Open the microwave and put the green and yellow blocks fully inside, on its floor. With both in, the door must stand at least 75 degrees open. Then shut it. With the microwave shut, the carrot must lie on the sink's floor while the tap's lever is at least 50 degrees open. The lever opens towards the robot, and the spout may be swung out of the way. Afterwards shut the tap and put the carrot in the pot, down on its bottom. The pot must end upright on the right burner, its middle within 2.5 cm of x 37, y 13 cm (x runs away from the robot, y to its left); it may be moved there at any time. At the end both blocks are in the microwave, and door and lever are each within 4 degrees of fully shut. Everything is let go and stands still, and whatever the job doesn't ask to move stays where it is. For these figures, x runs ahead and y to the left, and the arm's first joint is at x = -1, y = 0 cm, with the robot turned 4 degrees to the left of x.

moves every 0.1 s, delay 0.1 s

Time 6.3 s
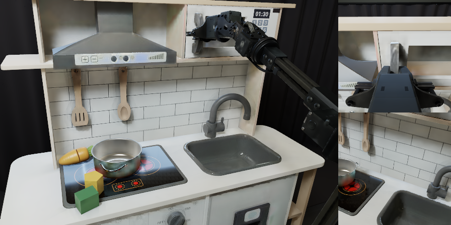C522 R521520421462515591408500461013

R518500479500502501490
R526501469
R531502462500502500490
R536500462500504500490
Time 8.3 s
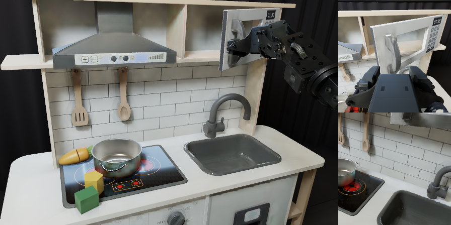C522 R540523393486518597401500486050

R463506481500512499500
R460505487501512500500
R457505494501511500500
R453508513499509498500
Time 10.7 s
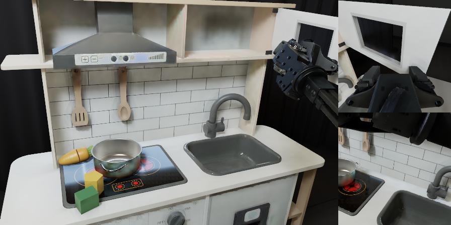C522 R584531395569522569430500571050

R507500502
R501500502
R500500502
R500500502
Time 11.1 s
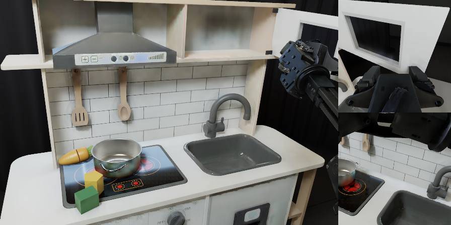C522 R585531395571521568431500572050

R500500502
hold
R487502499
R474504496
R454514492496497505500
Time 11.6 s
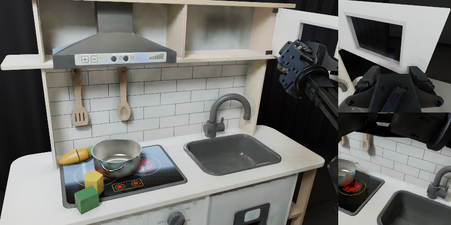C522 R584531395571521567431500573050

R441521490491495509500
R433525488488493513500
R430527486487493516500
R429529485486493516500
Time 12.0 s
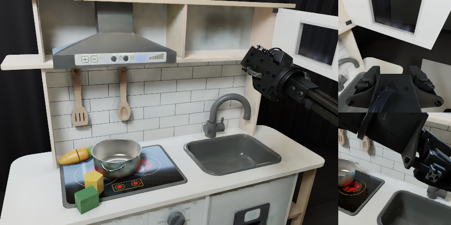C522 R561541389565543563430500572050

R431529484486493515500
R432529483486493515500
R433529482486494514500
R434528481486495514500
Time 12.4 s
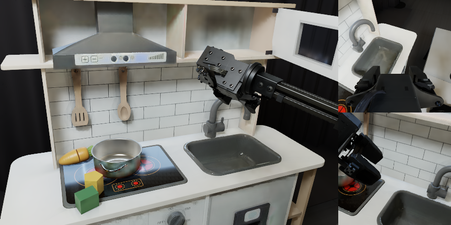C522 R538551384550565558426496568050

R435528480485495514500
R436528480485496513500
R436529480486496513500
R435530480486496514500
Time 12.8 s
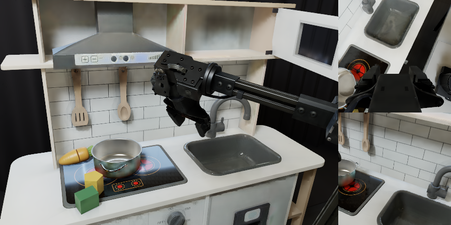C522 R511563376530586542425494566050

R435530479486496514500
R436529479486496514500
R436529479486496514500
R440528480487496513500
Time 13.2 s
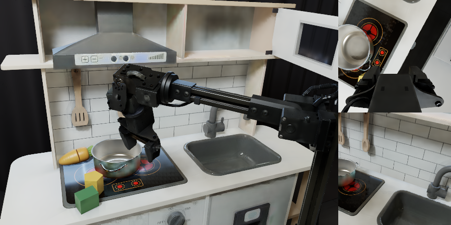C522 R489572369510596527423490564050

R444528480487497512500
R458521484490498509500
R470516487493498506500
R485508492497499503500
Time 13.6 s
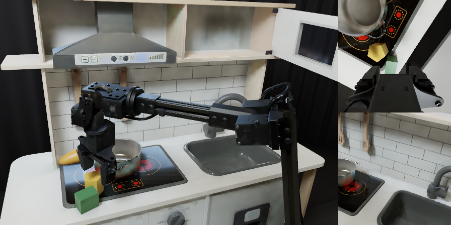C522 R469582364493599511423488562050

R494503495
R497500495
R498499495
R498499495
R498499496
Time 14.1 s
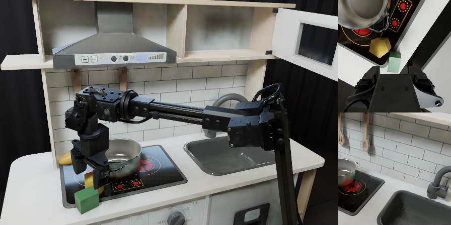C522 R467583363492599510423488562050

R499500497
R500501498
hold
hold
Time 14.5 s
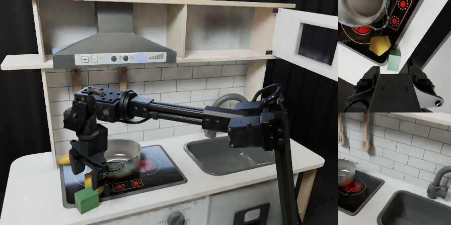C522 R467582362492599510423487562050

hold
R499510500
R497521500
R497527501
R498529503
R499525504
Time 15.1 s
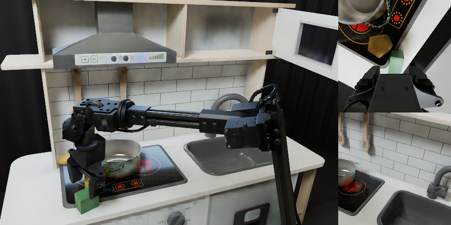C522 R465590363490599511423485562050

R500522504
R501513503500500500464
R502506502500500499464
R501501502500500500477
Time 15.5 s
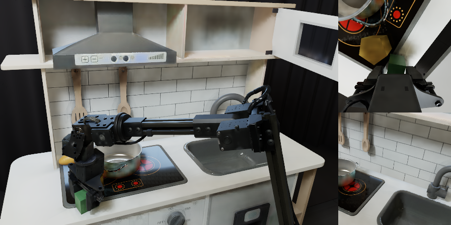C522 R464596363490599511422486561032

R501500503500500500489
R502500503500500499489
R502501502500500499489
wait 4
R501484500500501501490
R501469499
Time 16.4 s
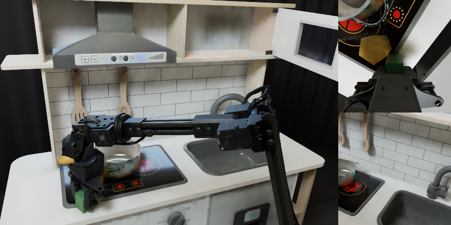C522 R464596363491599510422486561025

R511463501505498499490
R519462503511495498490
R533456505517493495490
R542452505520491493490
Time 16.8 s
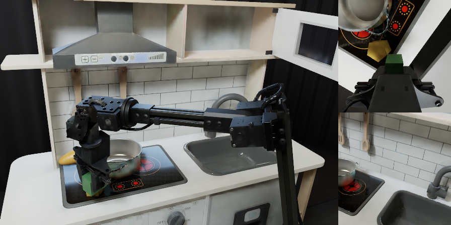C522 R472582366495597522420483557025

R545449503521490493490
R546448504521490493490
R547448505521490493490
R546449505521491494490
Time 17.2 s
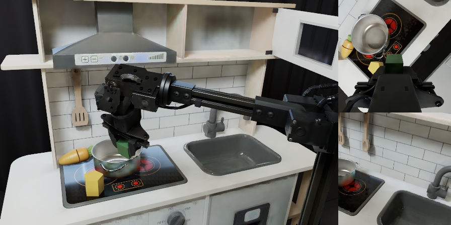C522 R490563369501587550411479539025

R547450509522491494490
R549452514523491493490
R550456521524491492490
R550458527524491493490
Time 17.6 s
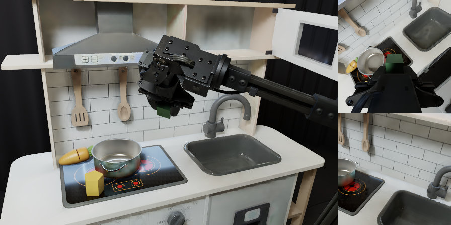C522 R505547374502569572404481521025

R548464536521493495490
R549469541519495496490
R548476546517498496490
R546481549516499496490
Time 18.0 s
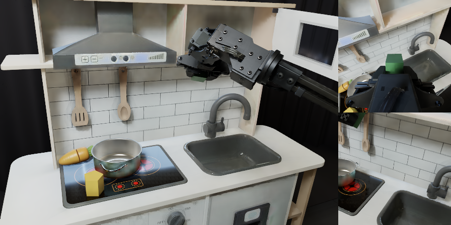C522 R523532391494543590401487500025

R544486554515499496490
R544490558515500495490
R545492559515501495490
R543493560514500495490
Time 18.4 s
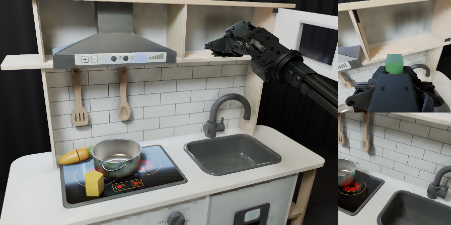C522 R534526409488524596401493490025

R536496558511501496490
R528497555509502498490
R514503553503501499490
R505506552
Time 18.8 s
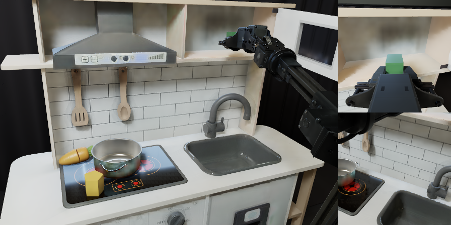C522 R544524433486510599401500486025

R499508544
R497510536499500499490
R497512526
R497511519
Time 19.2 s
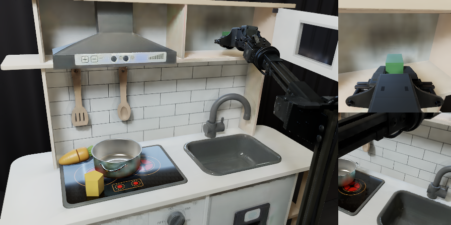C522 R544526446487510599401500487025

R498507510
R499501504
R500497500
R500496500
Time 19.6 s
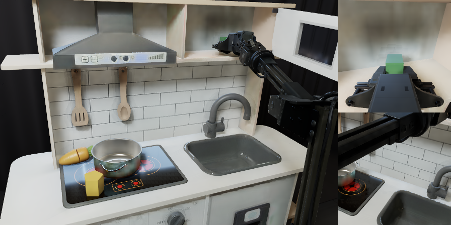C522 R543530450487512598401500487025

R500497500
R500497500
R500498500
hold
hold
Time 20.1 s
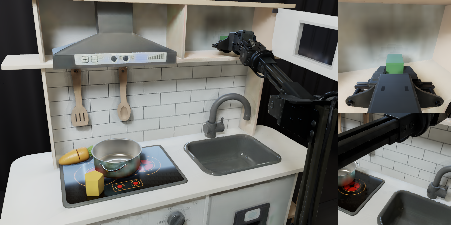C522 R543529450487511599401500487025

hold
R500500500500500500515
R500500500500500500515
R500500500500500500512
hold
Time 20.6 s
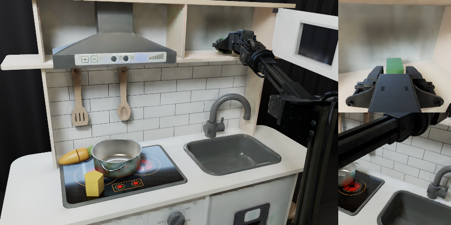C522 R543529450487511599401500487039

hold
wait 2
R502497487
R504494473
R505492459
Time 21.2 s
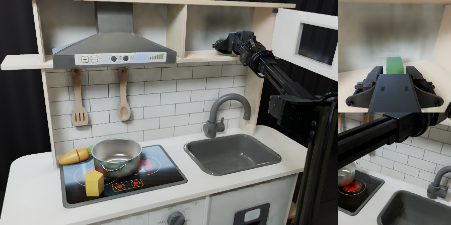C522 R544530447487512598401500487039

R506486449
R497491453499501499511
R487497460495501497511
R471508466487501493507
